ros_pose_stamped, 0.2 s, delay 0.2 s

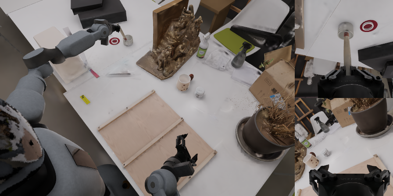R 488 -146 227, 83 15 -54, -14 -88 -46, 101. L 668 747 250, 68 50 -54, -60 80 0, 12. Camera 165 -216 1054, 32 41 -85, 79 -62 0
right_pose: {position: {x: 0.4879, y: -0.1461, z: 0.2271}, orientation: {x: -0.861, y: 0.173, z: -0.444, w: 0.177}}
right_gripper: {position: 0.1013}
left_pose: {position: {x: 0.6682, y: 0.7466, z: 0.2504}, orientation: {x: -0.276, y: 0.831, z: 0.149, w: 0.458}}
left_gripper: {position: 0.0123}

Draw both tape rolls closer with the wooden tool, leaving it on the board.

right_pose: {position: {x: 0.4881, y: -0.1462, z: 0.2273}, orientation: {x: -0.861, y: 0.173, z: -0.444, w: 0.177}}
right_gripper: {position: 0.1015}
left_pose: {position: {x: 0.6066, y: 0.6925, z: 0.2500}, orientation: {x: -0.269, y: 0.834, z: 0.147, w: 0.459}}
left_gripper: {position: 0.0000}
